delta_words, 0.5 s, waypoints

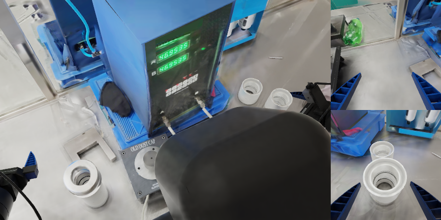R 383 894 502, -61 54 58, 69 0 73, 101. L -407 784 274, -18 57 80, 98 0 21, 102. Camera 955, 0 88 48, 100 0 0

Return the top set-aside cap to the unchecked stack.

R left 9 down 7 away 8 tipaway 0 open 1 L open 1
